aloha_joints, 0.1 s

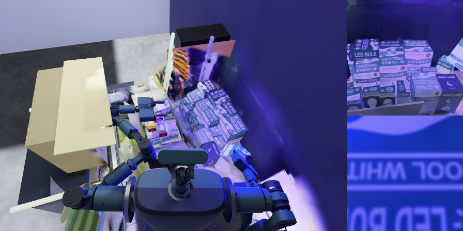R joints 87 -105 43 150 -54 -96 -131, 271 -369 322, 77 -10 -64, -48 -74 -46, 82. L joints -15 138 -16 93 22 -118 -72, 496 80 478, 19 -96 -19, -98 -20 8, 86. Camera -125 41 1369, 54 -2 -84, 1 -100 2
[-0.257, 2.417, -0.279, 1.619, 0.386, -2.065, -1.260, 1.00, 1.518, -1.824, 0.745, 2.619, -0.938, -1.677, -2.281, 0.95]

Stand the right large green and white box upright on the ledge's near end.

[-0.257, 2.417, -0.279, 1.619, 0.386, -2.065, -1.260, 1.00, 1.363, -1.814, 0.694, 2.622, -1.089, -1.697, -2.400, 0.86]
